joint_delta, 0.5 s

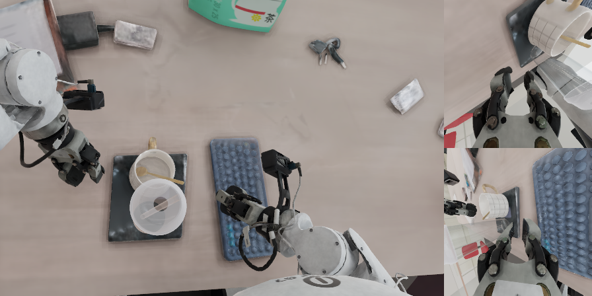R joints -105 -66 59 -127 -37 39 34, 278 -23 86, 52 50 -69, -10 -76 -64, 16. L joints 26 -39 -11 -81 -17 1 -81, 324 230 95, -39 -40 -83, -22 -83 51, 23. Camera 162 200 873, 25 -27 -93, -7 -96 26

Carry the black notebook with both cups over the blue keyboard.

R456481494513498465438499 L488502538511479471517499
